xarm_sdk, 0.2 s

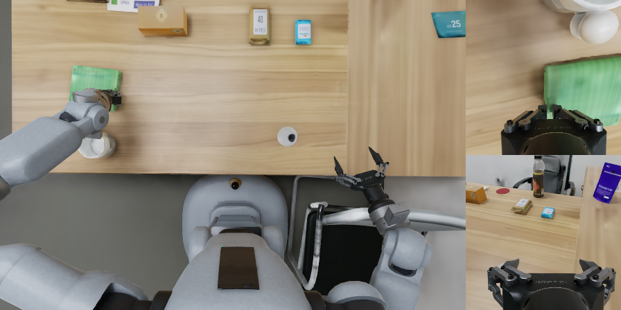R 303 -336 185, 79 22 -57, 27 -96 0, 102. L 503 419 31, 36 12 -92, 12 98 17, 10. Camera 315 9 1061, -3 0 -100, 0 -100 0
right.set_servo_cartesian([303.1, -336.0, 185.4, 179.6, -55.5, 16.0])
right.set_gripper_position(850)
left.set_servo_cartesian([503.3, 418.6, 30.7, 169.5, 20.0, 169.4])
left.set_gripper_position(81)

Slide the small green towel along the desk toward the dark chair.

left.set_servo_cartesian([501.2, 418.0, 28.4, 169.6, 19.5, 169.5])
left.set_gripper_position(0)
